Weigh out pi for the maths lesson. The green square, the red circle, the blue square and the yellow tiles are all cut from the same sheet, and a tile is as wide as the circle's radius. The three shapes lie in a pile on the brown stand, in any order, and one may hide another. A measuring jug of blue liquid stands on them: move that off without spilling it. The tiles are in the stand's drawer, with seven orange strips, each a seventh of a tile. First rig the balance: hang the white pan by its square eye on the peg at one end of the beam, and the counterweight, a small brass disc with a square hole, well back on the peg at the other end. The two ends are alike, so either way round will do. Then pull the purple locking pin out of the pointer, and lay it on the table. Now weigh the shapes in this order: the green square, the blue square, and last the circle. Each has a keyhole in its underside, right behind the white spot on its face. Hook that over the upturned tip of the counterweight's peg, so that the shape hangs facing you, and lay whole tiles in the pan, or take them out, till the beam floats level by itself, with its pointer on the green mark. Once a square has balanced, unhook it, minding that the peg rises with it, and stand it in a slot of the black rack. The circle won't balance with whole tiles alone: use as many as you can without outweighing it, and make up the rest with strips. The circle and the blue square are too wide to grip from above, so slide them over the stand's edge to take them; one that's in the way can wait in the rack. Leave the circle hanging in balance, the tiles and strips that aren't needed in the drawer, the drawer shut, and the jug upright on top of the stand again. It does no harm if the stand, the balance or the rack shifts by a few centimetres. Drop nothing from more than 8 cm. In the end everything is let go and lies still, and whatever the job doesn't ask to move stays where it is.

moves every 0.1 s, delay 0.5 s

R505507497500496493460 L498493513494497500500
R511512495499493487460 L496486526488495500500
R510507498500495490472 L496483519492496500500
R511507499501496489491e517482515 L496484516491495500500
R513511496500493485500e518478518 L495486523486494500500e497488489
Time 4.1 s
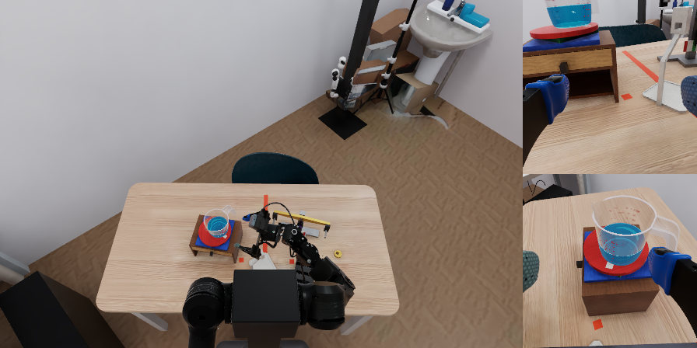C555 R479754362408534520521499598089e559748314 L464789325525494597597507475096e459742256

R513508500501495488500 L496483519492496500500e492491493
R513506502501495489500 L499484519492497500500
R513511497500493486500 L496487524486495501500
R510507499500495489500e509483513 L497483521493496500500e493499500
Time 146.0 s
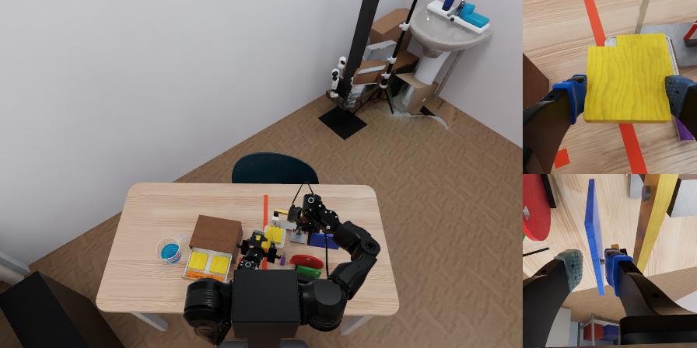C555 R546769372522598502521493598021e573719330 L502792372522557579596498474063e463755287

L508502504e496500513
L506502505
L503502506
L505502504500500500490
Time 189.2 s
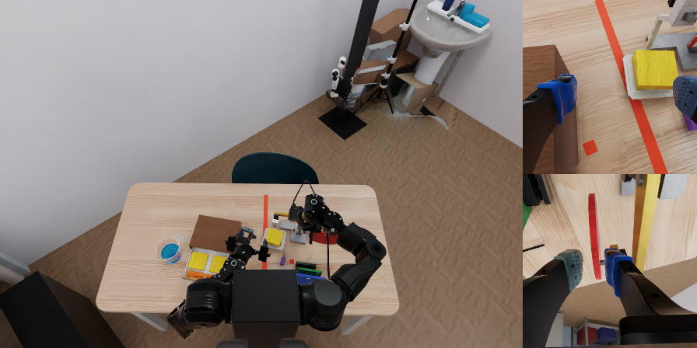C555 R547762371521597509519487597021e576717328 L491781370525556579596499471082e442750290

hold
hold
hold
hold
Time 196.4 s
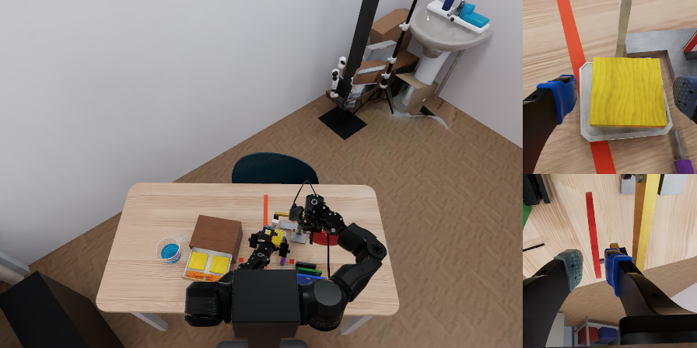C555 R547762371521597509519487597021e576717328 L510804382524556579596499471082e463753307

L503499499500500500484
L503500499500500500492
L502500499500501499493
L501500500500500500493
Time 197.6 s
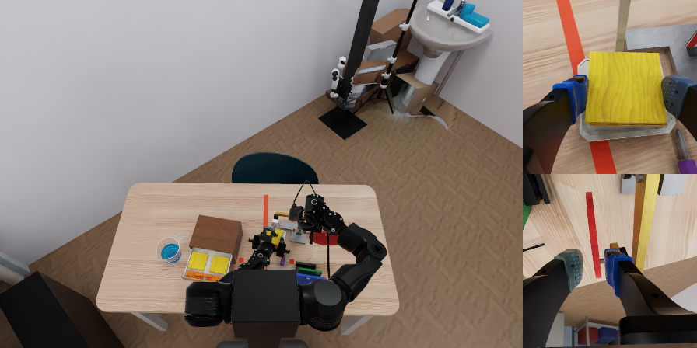C555 R547762371521597509519487597021e576717328 L510805382525556579596499471063e463753307

L481490475
L481490475
L478489474
L474488473499498500490
L474491475499497500490
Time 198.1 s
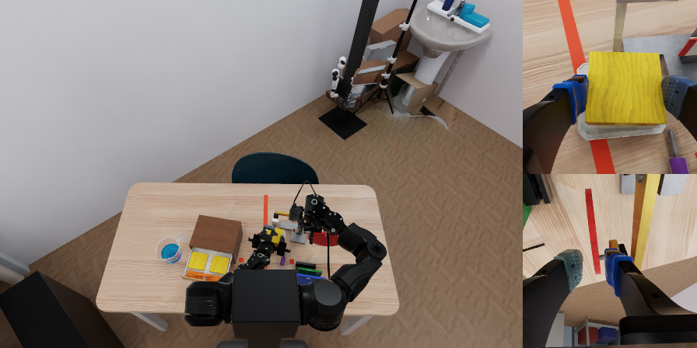C555 R547762371521597509519487597021e576717328 L508798378525555580596499471063e458753303

L474491474499497500490
L473489474499497501490e483492466
L474490475499497501490e487491465
L475491473498497500490
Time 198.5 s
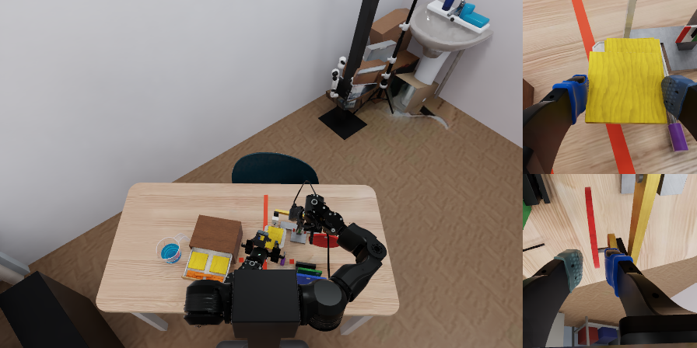C555 R547762371521597509519487597021e576717328 L501792369524555580596498472063e449752294

L475490471498497500490
L475489475499497500490
L473491475499497500490e488481468
L470491476499497500490e489478465
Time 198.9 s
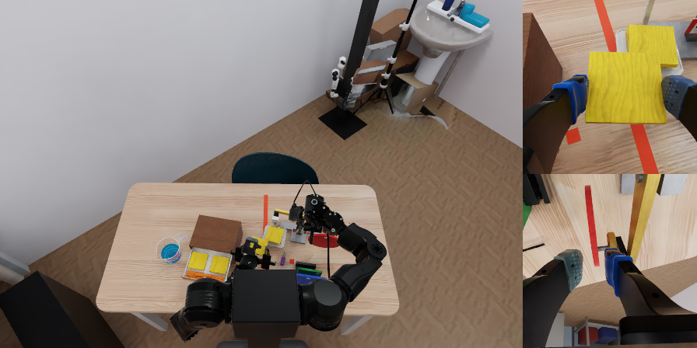C555 R547762371521597509519487597021e576717328 L492786361521554582597498477063e441749284

L472494475498497500490
L470502481497498501490
L468508488497500501490
L468509492498500502490
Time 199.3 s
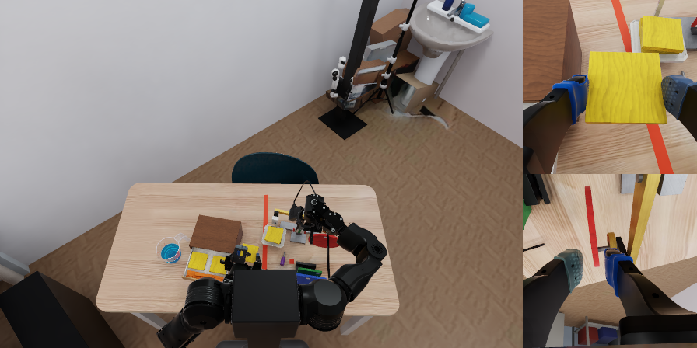C555 R547762371521597509519487597021e576717328 L482781353517553583598497481063e436742274

L479507494498500503490e495489492
L484507496e499494494
L484508499
L484509500
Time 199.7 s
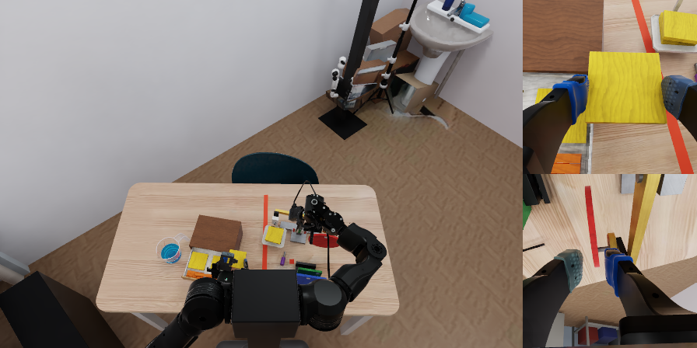C555 R547762371521597509519487597021e576717328 L471781347516554583599496484062e432736267

L487507500
L489505500
L491504499
L492504499
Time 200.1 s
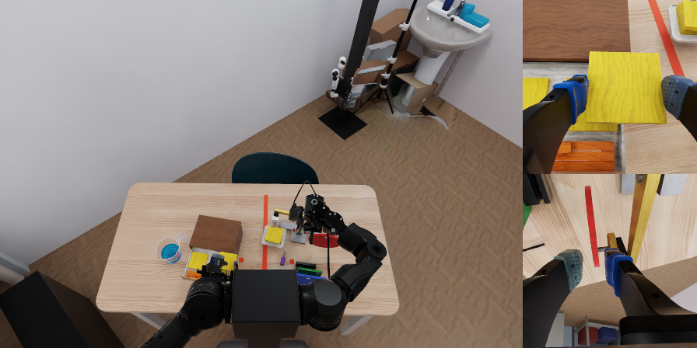C555 R547762371521597509519487597021e576717328 L465783347515555582599497484062e430732265

L492504499
L491504500499499501490
L493503500
L496502500
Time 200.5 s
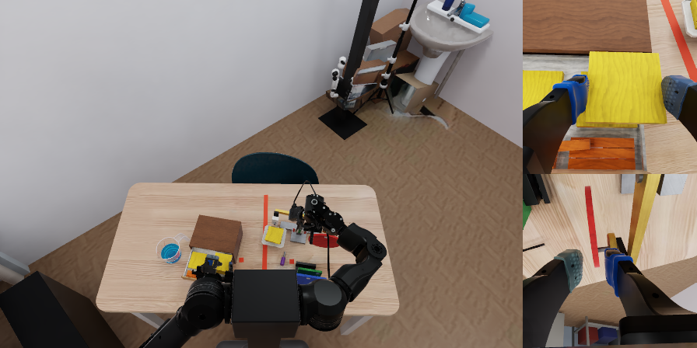C555 R547762371521597509519487597021e576717328 L461785347515555582599498484062e429731265

L498501499
hold
hold
L500504501500502500490
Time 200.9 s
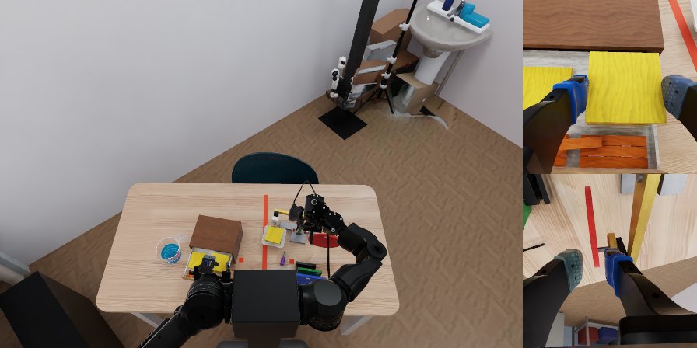C555 R547762371521597509519487597021e576717328 L458786347514556582599498485062e429731265

L501508501
L501510502
L503507503
L503506503501501499490
L502506503
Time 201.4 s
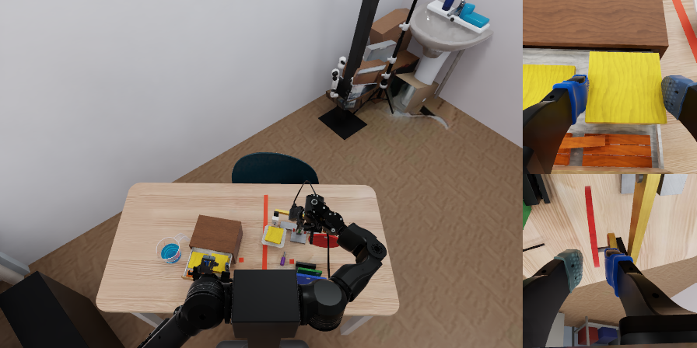C555 R547762371521597509519487597021e576717328 L458788346514556581599498484062e429732266

L502507502
L503505502
L503502501
L502500502
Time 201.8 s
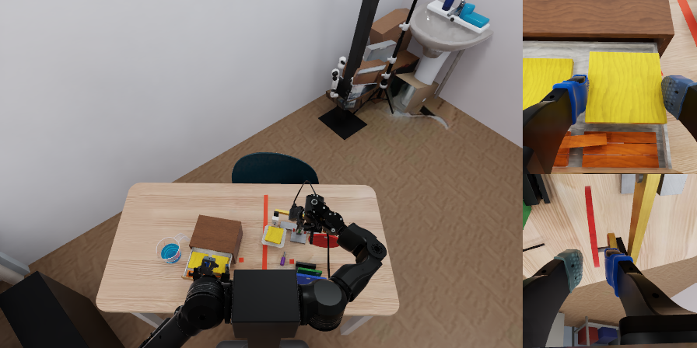C555 R547762371521597509519487597021e576717328 L458791347515556581598499483062e429733267

L502500501
L502500501
L502499501
hold
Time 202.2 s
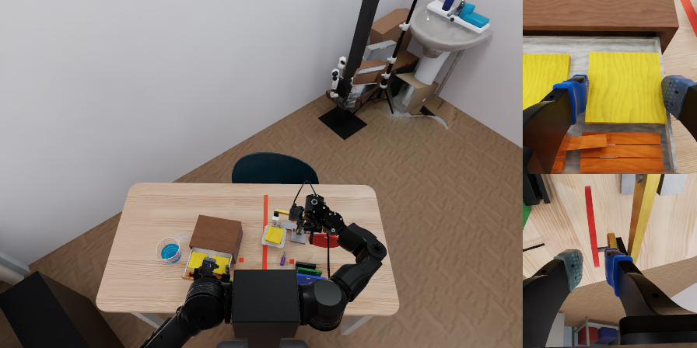C555 R547762371521597509519487597021e576717328 L458793347515556581598499483062e430734267

hold
L501500500500501500517
L501500500500501500517
L500500500500500500512
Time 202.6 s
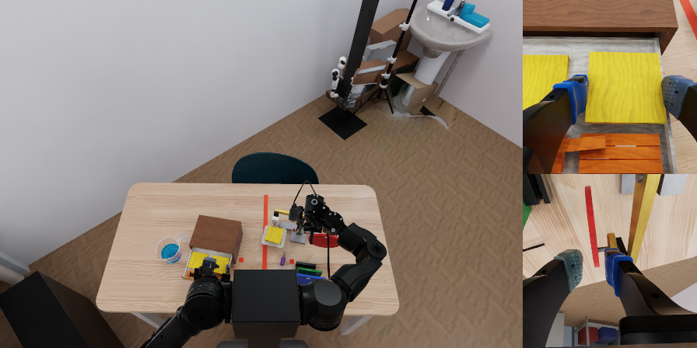C555 R547762371521597509519487597021e576717328 L458793347515556581598498483062e430734267

hold
hold
hold
hold
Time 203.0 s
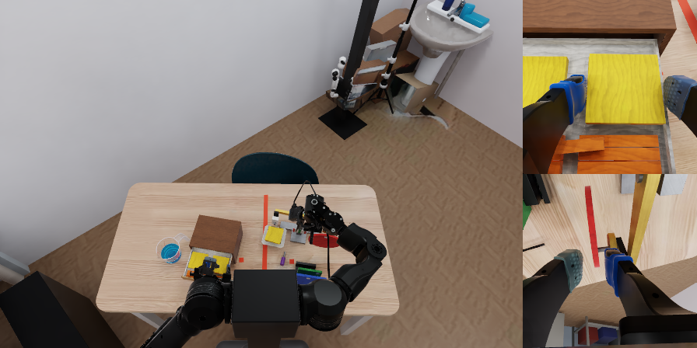C555 R547762371521597509519487597021e576717328 L459793347516556581598498482078e430734267

L500485500
L500470500
L492478495494500502500
L484499488486501504500
L479507487483500505500
L480505489484500505500
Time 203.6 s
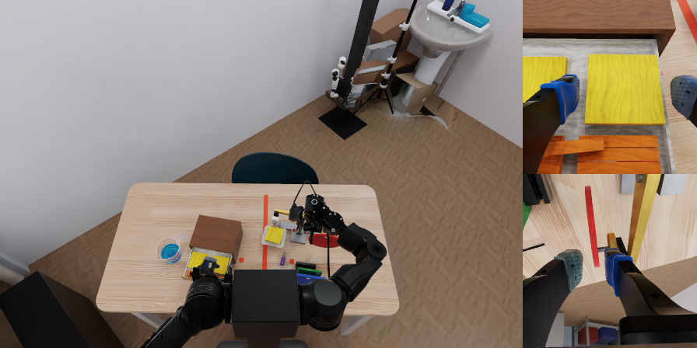C555 R547762371521597509519487597021e576717328 L459791348516556581598498482078e429733267

L482503491486501504500
L484503492488501504500
L487502493490500503500
L493501496494500502500
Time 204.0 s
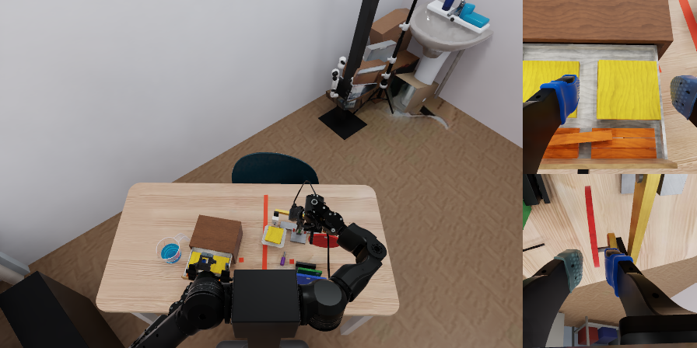C555 R547762371521597509519487597021e576717328 L455787345514567573599498483078e424727268

L494501496496501502500
L494502496495500502500
L492502495494500502500
L493501496494500501500
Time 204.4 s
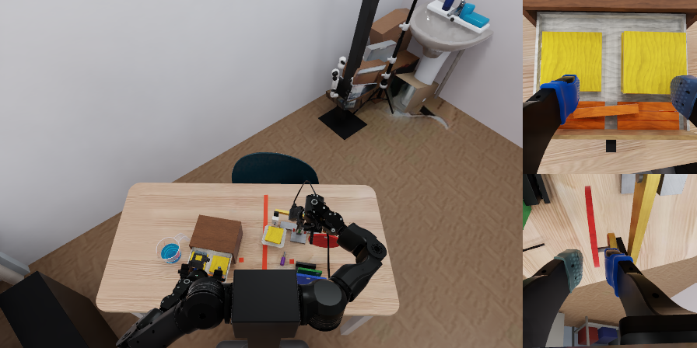C555 R547762371521597509519487597021e576717328 L448788342511579560599498484078e420723270

L491501497494500502500
L494501497495501502500
L497500499
hold
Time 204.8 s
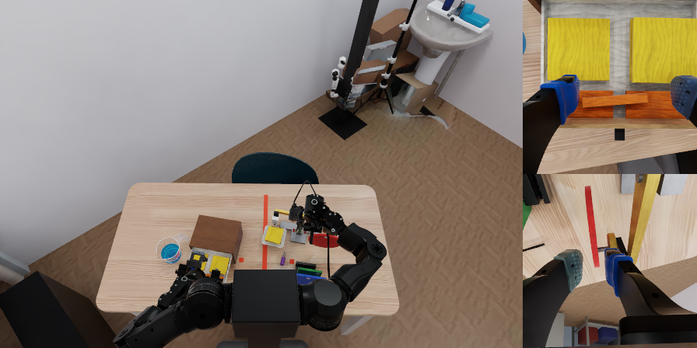C555 R547762371521597509519487597021e576717328 L446789340510584554599499484078e419721272

hold
hold
L499505499
L500508499
